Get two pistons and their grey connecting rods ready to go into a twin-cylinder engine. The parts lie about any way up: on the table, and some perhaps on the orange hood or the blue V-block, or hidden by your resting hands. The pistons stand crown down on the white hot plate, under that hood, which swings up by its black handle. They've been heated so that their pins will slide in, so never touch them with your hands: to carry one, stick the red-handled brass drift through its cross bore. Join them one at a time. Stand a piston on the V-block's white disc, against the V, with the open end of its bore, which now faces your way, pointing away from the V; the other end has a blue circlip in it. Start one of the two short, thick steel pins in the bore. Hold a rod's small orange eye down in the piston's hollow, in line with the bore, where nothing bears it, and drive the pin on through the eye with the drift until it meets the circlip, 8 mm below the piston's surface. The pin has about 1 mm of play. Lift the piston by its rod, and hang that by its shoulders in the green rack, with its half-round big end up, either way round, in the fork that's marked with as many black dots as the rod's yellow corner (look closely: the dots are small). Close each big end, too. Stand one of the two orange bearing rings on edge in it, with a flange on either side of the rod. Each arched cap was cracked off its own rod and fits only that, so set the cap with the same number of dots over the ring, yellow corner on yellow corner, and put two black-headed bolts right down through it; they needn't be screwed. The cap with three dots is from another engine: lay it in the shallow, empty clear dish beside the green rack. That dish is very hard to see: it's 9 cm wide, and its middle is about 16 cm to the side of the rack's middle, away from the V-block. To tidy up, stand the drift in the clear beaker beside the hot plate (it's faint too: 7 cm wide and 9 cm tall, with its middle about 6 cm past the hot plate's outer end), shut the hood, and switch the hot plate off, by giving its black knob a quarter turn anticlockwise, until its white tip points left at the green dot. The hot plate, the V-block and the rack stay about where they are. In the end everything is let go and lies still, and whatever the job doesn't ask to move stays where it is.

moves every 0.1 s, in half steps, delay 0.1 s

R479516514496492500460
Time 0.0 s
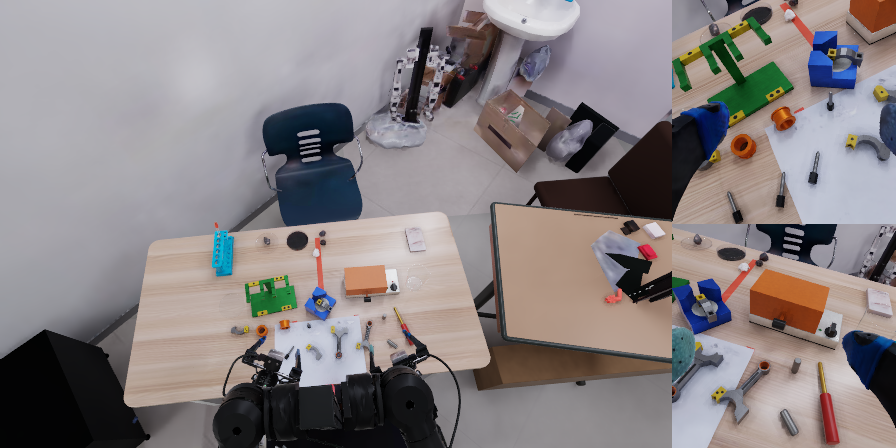C561 R523761306467522592592487536095e543715216 L448767304521539589593521469094e432724209

R461534531490486497460
R455536536490482497460
R455536536492482497473
R452540538492482495486
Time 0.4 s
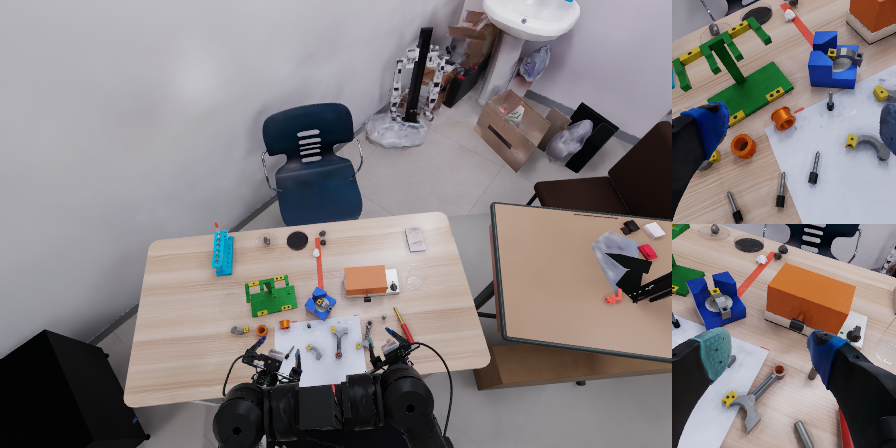C561 R515766311459528587588489545044e544722221 L448767304521539589593521469094e432724209

R457536536492484495500
R457534536492484497500
R454538538490482497500
R459536537492484495500
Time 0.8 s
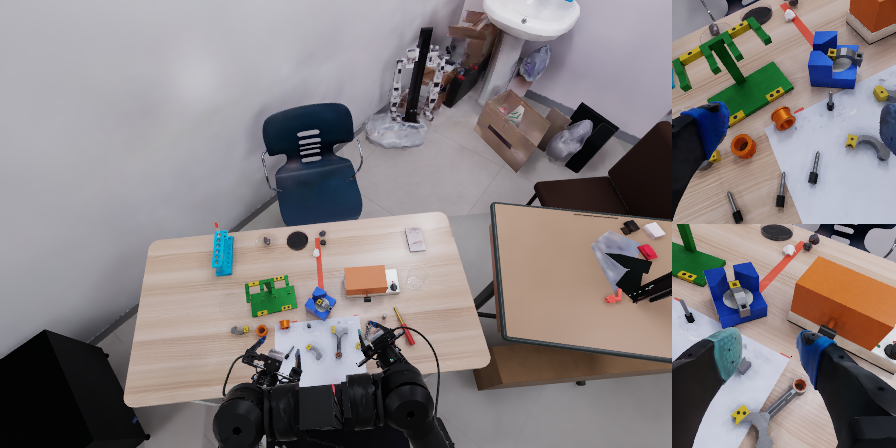C561 R506774318449534579582491557035e544732230 L448767304521539589593521469094e432724209

R459534537492484495500
R453538536490484497500
R454534538492486499500
R454536538492484499500
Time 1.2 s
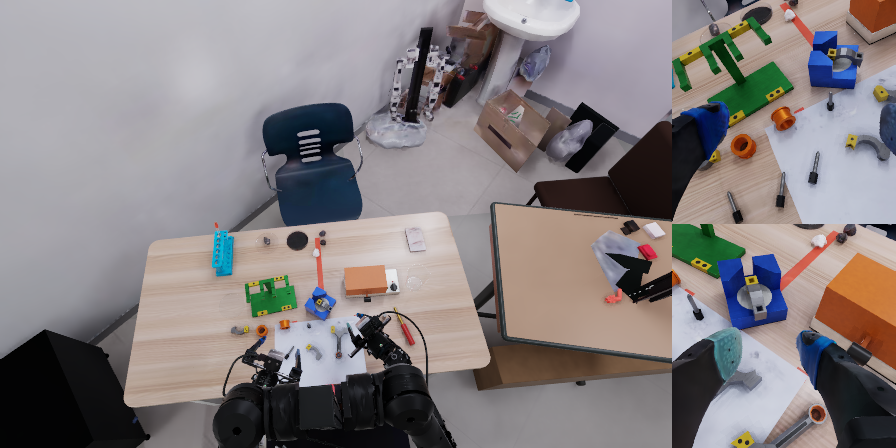C561 R497781325441540570574493567035e543740241 L448767304521539589593521469094e432724209

R455538536492484497500
R459534535492486495500
R474522522494490497500
R480516520496492498500
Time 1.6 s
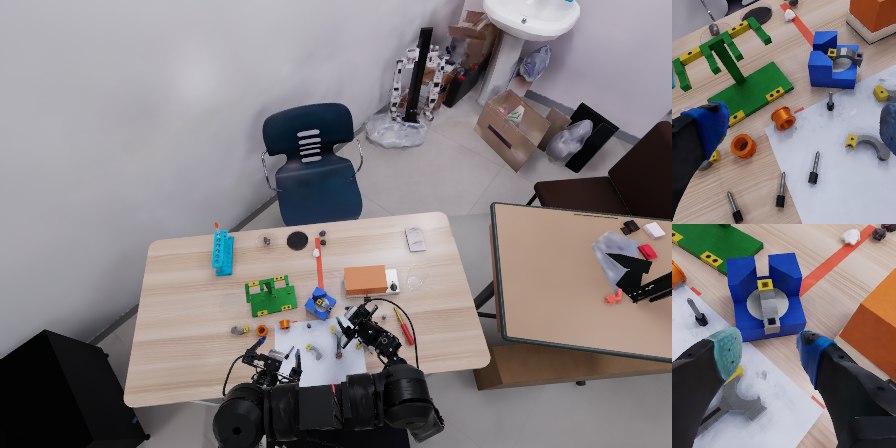C561 R489788331434544561566496575035e539745252 L448767304521539589593521469094e432724209

R478518516496492498500
R476516518496494500500e501504538
R481514514496494500500e505502535
R489514513498494498500
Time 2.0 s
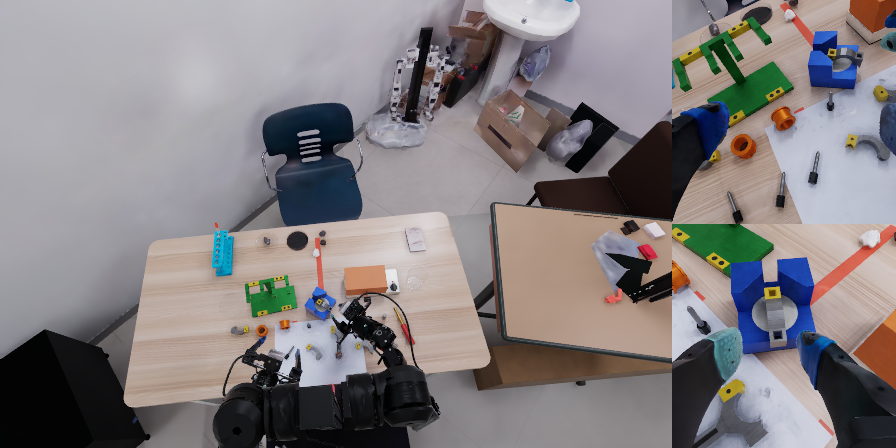C561 R484791334431546556562499578035e538746258 L448767304521539589593521469094e432724209

R491510511
R489510509498498498500
R487508509498496498500
R487508509498494500500e504498526
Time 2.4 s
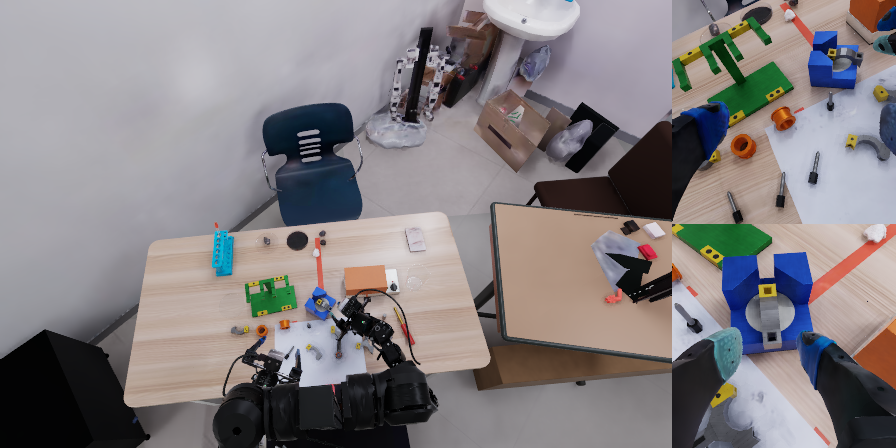C561 R483793336430548554561499580035e538746262 L448767304521539589593521469094e432724209

R489506507e508496523
R498504504
hold
hold
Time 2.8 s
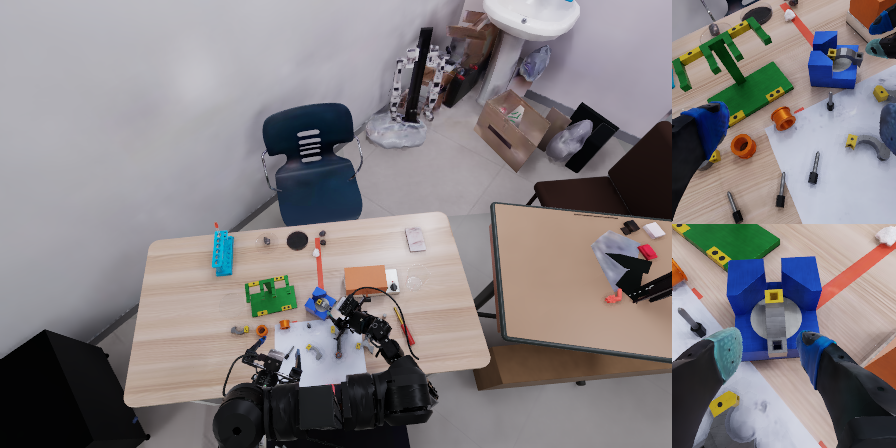C561 R481794337429548551558500581035e538746265 L448767304521539589593521469094e432724209

hold
hold
R501500506498492498500
R503498510496482498500
R505498510498488498500
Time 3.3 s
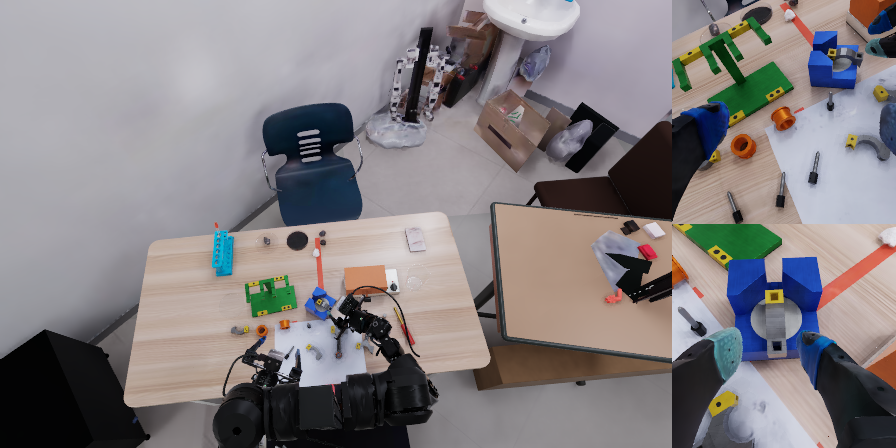C561 R481794337427549548555501584035e539746267 L448767304521539589593521469094e432724209

R503500506
hold
R498502496
R498502496
R498502496
hold
R488514505
R477524510502500500500
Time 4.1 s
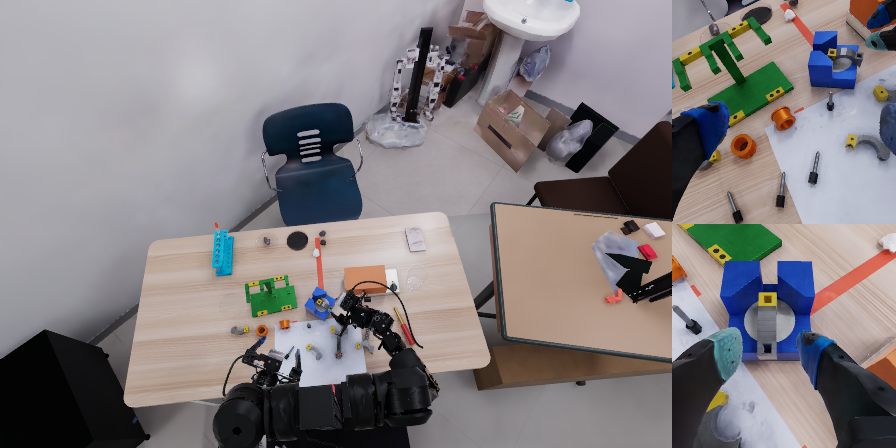C561 R482794339426550545552500585035e539746270 L448767304521539589593521469094e432724209

R479516510
R485512511
R487514511e496496526
R485514509e496496526
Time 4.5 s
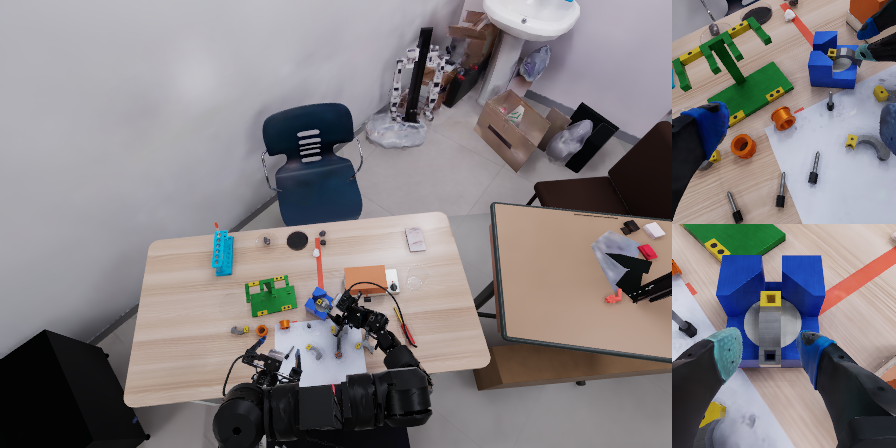C561 R478798340426550545552500585035e536746273 L448767304521539589593521469094e432724209

R489512507
R497508508
R491506507
R489506509
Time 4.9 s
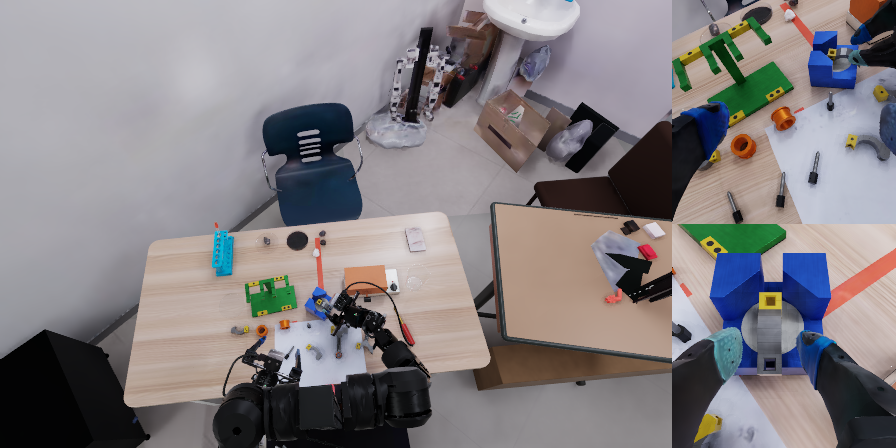C561 R477801341426550545552500585035e535746276 L448767304521539589593521469094e432724209

R489508509
R491506507
R496504504
hold
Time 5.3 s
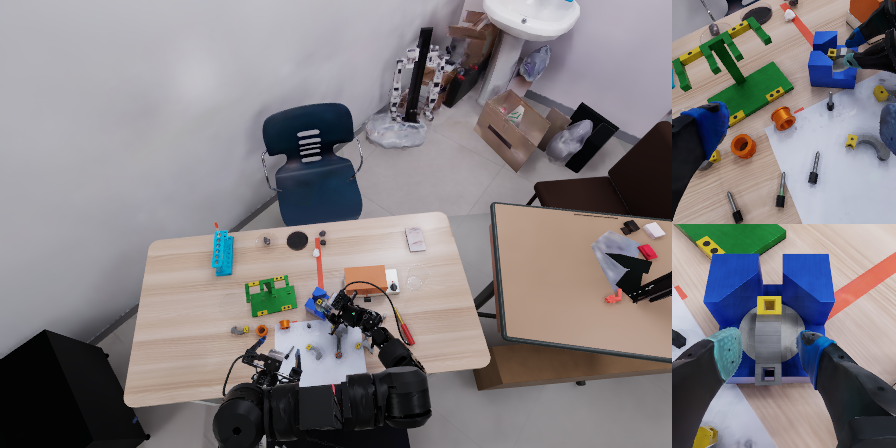C561 R475802342426550545552500585035e533746278 L448767304521539589593521469094e432724209

hold
R498498504
R498498504
R498498502
hold
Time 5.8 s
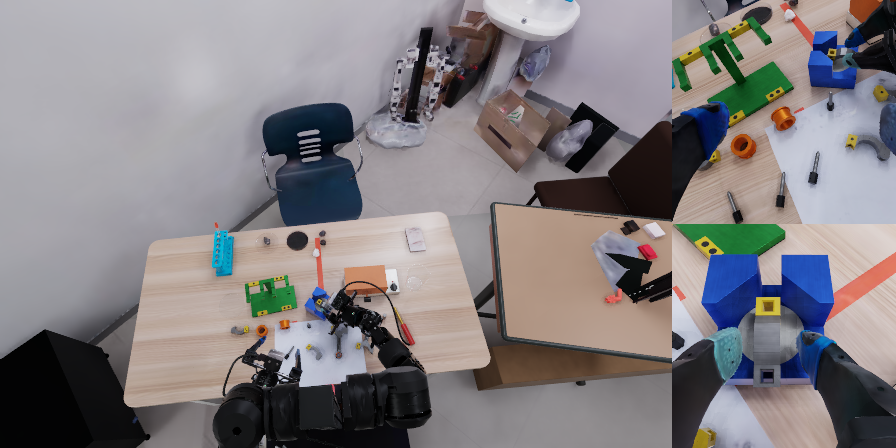C561 R475802342426550545552500585035e532746278 L448767304521539589593521469094e432724209

hold
R500498500500498500465 L500500500500500500460
R500498500500498500465 L500500500500500500460
R500500500500500500480 L500500500500500500460
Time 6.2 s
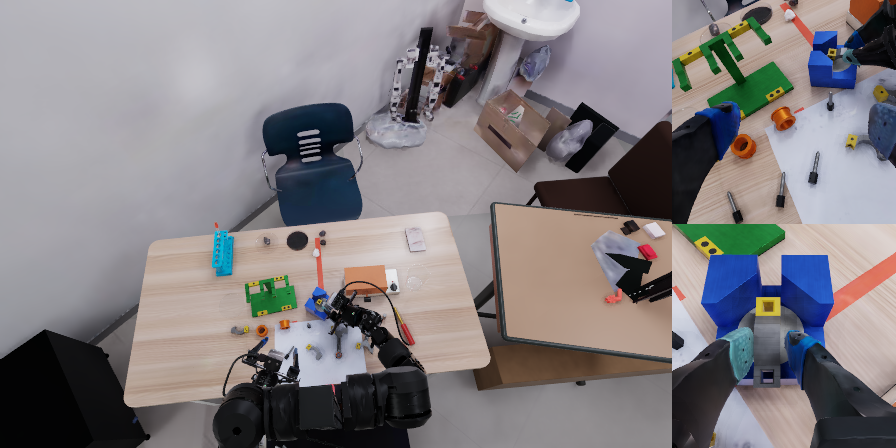C561 R475802342426550545552500585018e532746278 L448767304521539589593521469071e432724209

R500500500500500500485 L500500500500500500478
R500500500500500502485 L500500500500500500491
R500500500500500500485
hold
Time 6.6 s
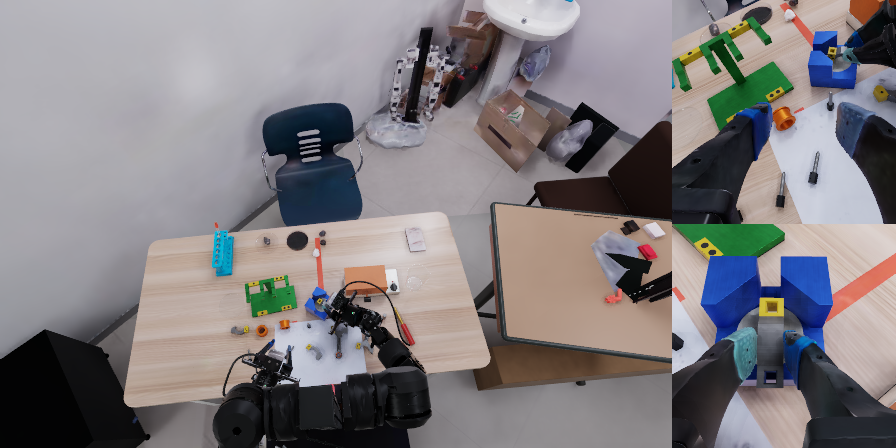C561 R475802342426549546552500585016e533746278 L448767304521539589593521469040e432724209

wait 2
R502472498 L507502507509512507500
R504442496498500500490 L513504511521522512500
R499428486490492499490 L517508514525526514500
R496434474483484492490 L517512514523526514500
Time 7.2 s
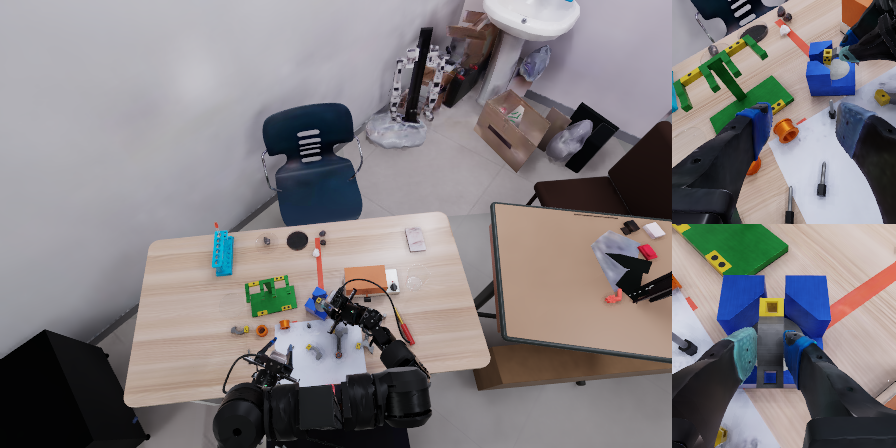C561 R474796341426552543551502586016e535745276 L450767306528532591588529462040e429726211

R493438467479482490490 L515510515523526514500
R493442465479482490490e530484519 L515510515523526514500
R493444465479482490490e533478531 L515510515523526514500
R495446465479478488490 L515510515523526516500
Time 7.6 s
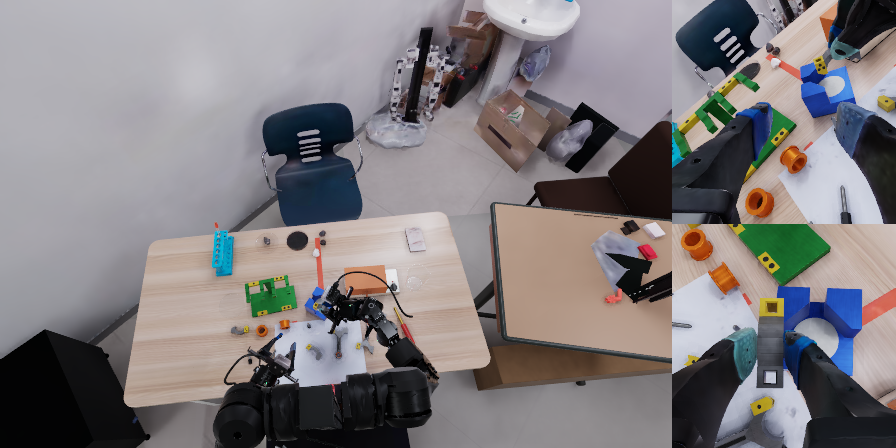C561 R473785333426563523540515590016e540744276 L453768309542520588576545453040e424730216

R489446463477478490490 L515508515525526516500
R491450465477480490490 L515508513523526514500
R492466479489488493490 L507506509513516509500
R493472483490490495490e510482527 L509506511515516509500
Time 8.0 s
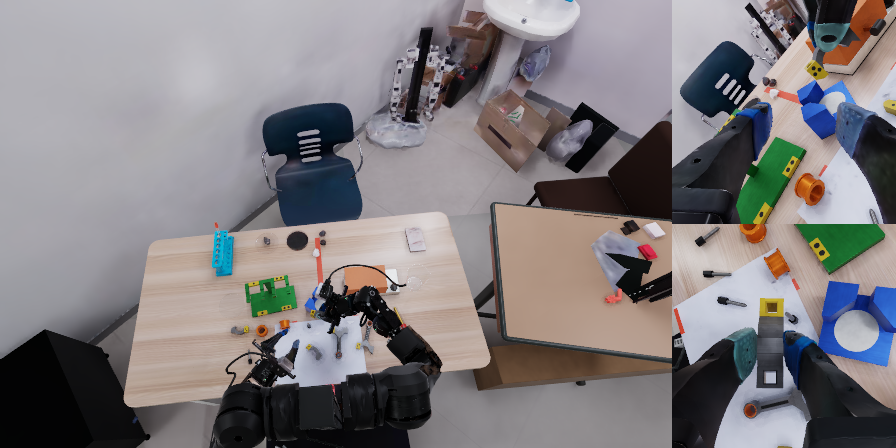C561 R472775326429570501529528592016e542740283 L456770311555511582563559450040e420734223

R496474476485488493490e509480531 L513506509519522512500
R501480488493492493490 L507506511513516509500
R501484492496494498490 L509506511515516509500
R501486488492494495490 L515508511521524512500
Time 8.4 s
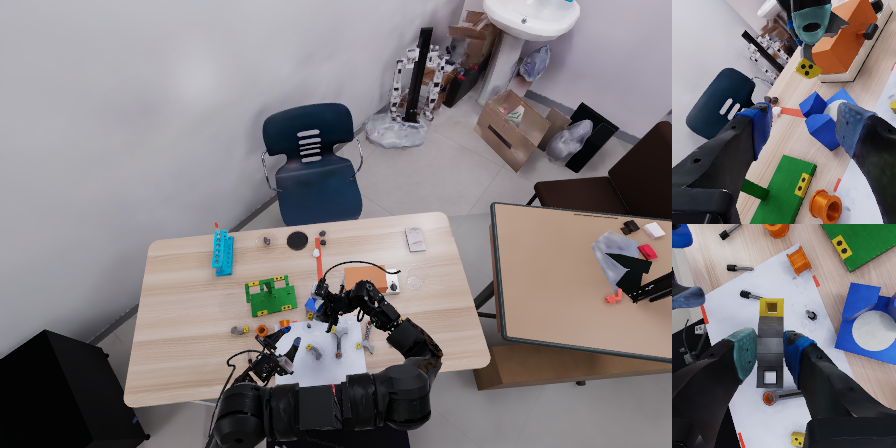C561 R471771323432572491524534591016e543738288 L458770313564506576553568450040e419737229

R501490494496496498490 L513508513521524514500
R498494498e511486513 L509508513519520514500
Re513486511 L507506509515516509500
L507506509513516509500
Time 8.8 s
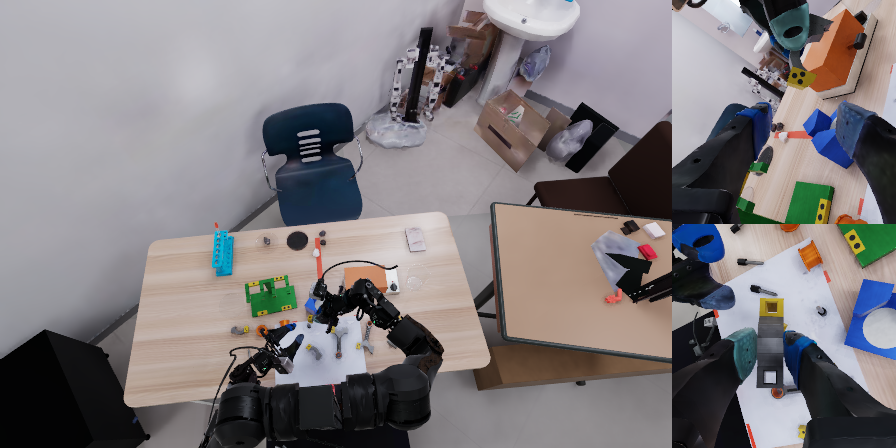C561 R471770321433573487522536591016e543737289 L461772315575502566539579453040e417740236

L509506509515518509500
L509504511515516509500
L505504508510510505500
L504502502504504502500
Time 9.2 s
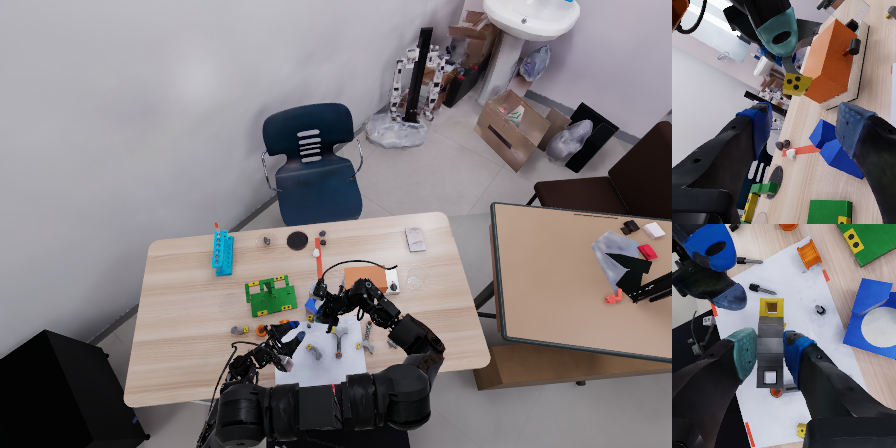C561 R471770321433574488522536591016e544736290 L462772317582500558530586458040e417742242

hold
hold
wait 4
L509498509501504510500
L519498518502506518500
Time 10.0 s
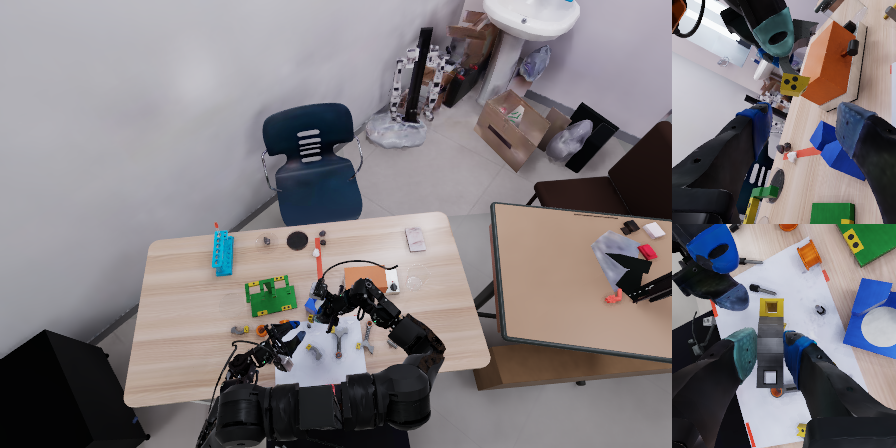C561 R471769321433573488523536591016e544736290 L463773317583502556527586458040e416742243

L513490515505506514500
L511492511505504508500
L513498511503502508500
L513496511501502506500
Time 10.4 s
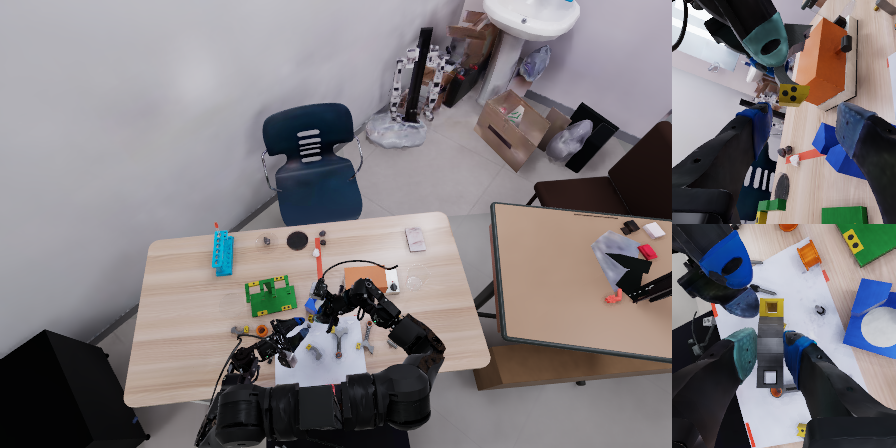C561 R471769321433573488522536591016e544736290 L466773319584508554518589459040e416742244

L511494509
L511496509
L513500511
L515502511
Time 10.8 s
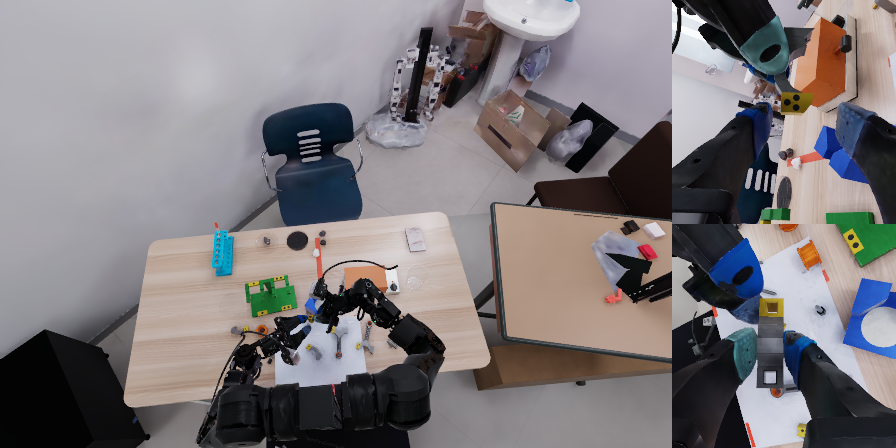C561 R471769321433573488522536591016e544736290 L468772321584509553515590459040e416742246

L507502509
L502502504
hold
hold
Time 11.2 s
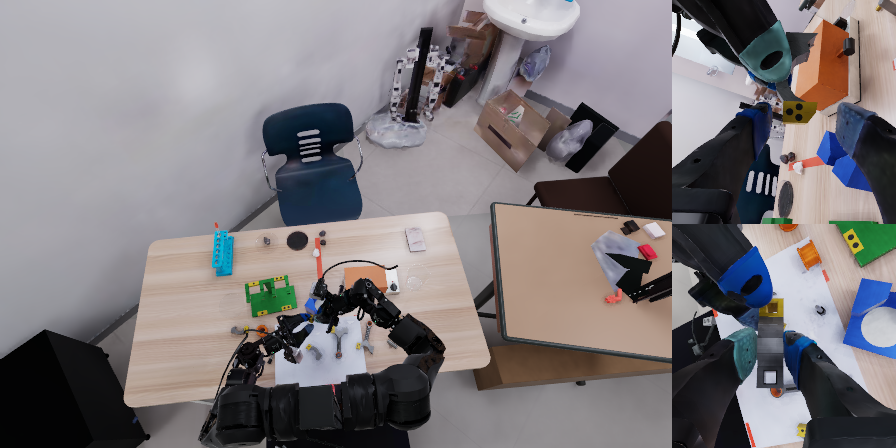C561 R471769321433573488522536591016e544736290 L469772322584509553516590460040e417743247

hold
L500500502500500502460
L500500502500500502460
L500500500500500502476
L500502500498500502480
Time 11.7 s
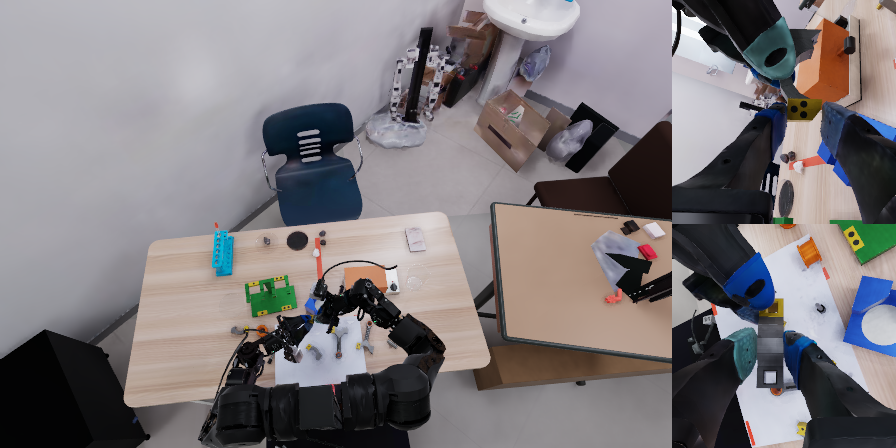C561 R471770321434574487523536591016e544736290 L469772322584509553515590460021e417743247

L500502500498500502480
L500502500500500500480
hold
hold
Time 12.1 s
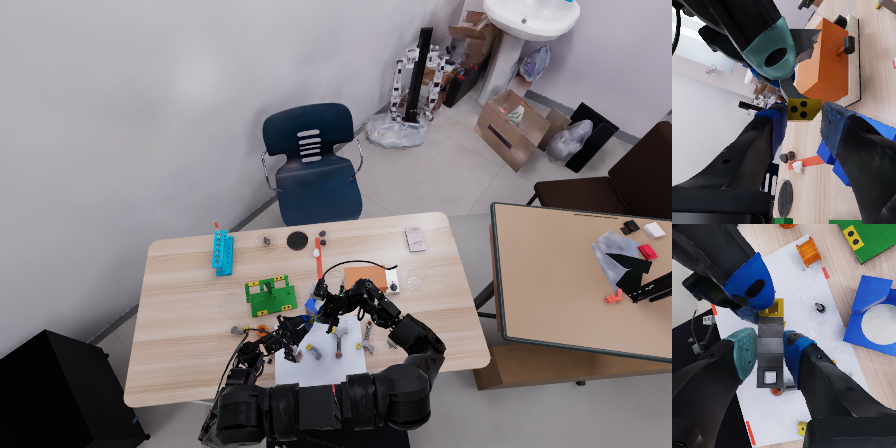C561 R471770321434574488523536591016e544736290 L469772322584510553515590459021e417743247

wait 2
R500500502500500500519
R500500502500500500519
R502502500500500498514
R502504498 L500496502
R502504500
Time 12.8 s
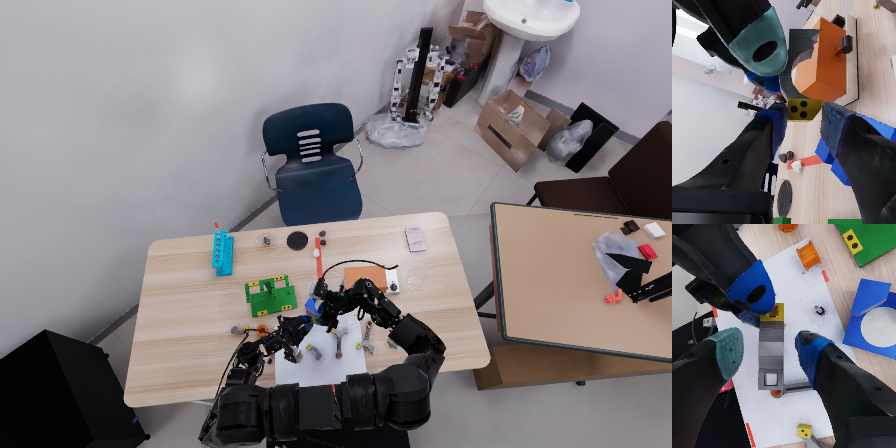C561 R471769321433573488523536591033e545735290 L469773322584510553514590459021e417743247

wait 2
R522480504500502500500 L484486505494490497490
R543460510502504500500 L469476507491480493490
R553452517504506498500 L463474505491478493490
R545470518508518499500 L459474506487474493490
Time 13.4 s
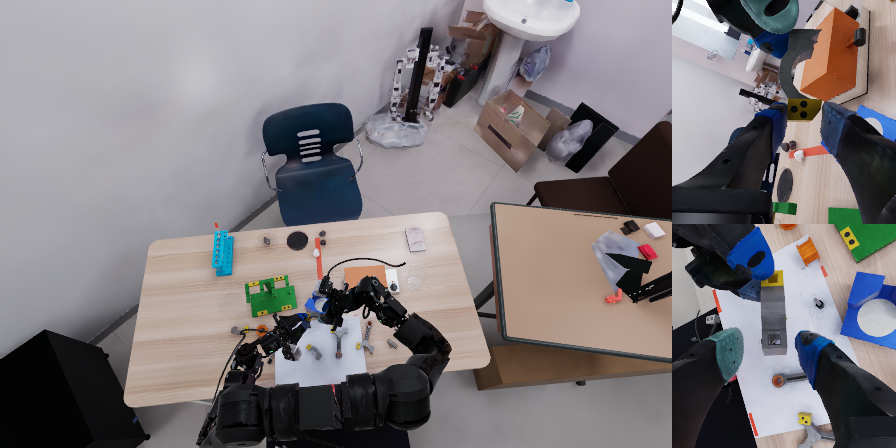C561 R476765322433573488524536590033e548734289 L466770323580510560521588457021e416742244

R539488517514530499500 L453466510487470491490
R537500511514534497500 L451462508487470491490
R533500509512534499500 L451464508485470491490
R533500511514534499500 L453468508485470491490
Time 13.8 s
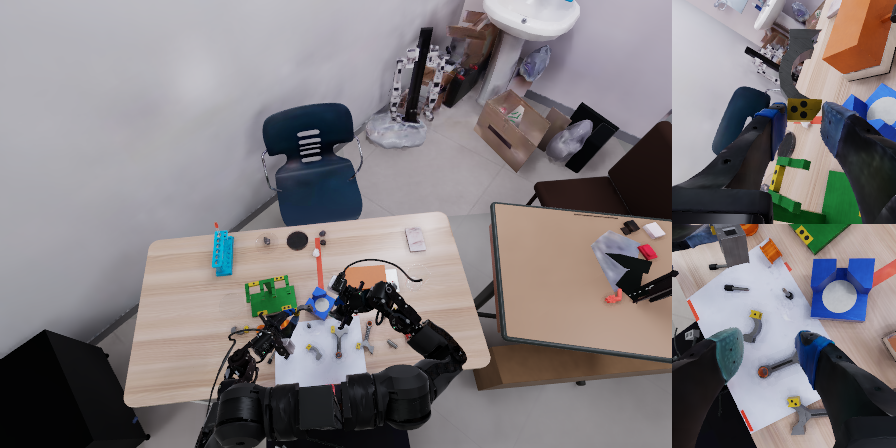C561 R484762326434574509543527586033e555731283 L457763326566512574537581454021e416740237

R537502511514534497500 L453472508485468491490
R535500509514534499500 L451480508483468488490
R535500511514534499500 L453484508483470488490
R535500509512534497500 L451492510483470488490
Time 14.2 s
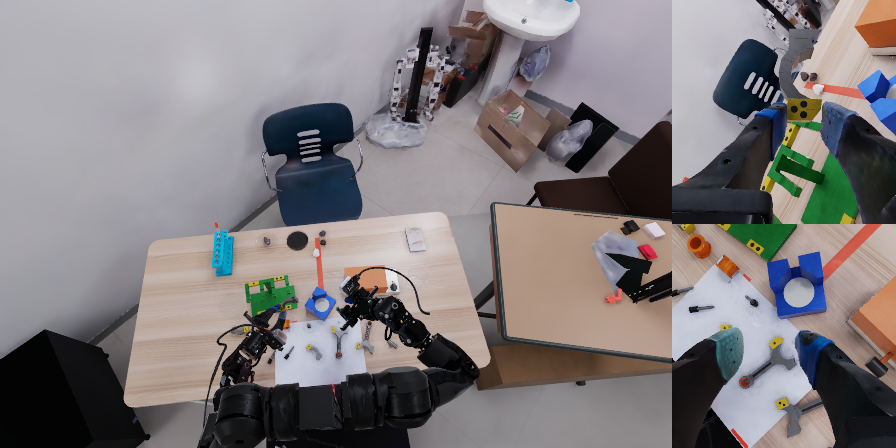C561 R491762329440572534564518575033e560730275 L447759328549518586554571455021e418738231

R535500511512534497500 L451496510485470489490
R533502511514534499500 L451498510483472488490
R535506509514534499500 L451494512483472488490
R534524507512532499500 L451494512485472489490
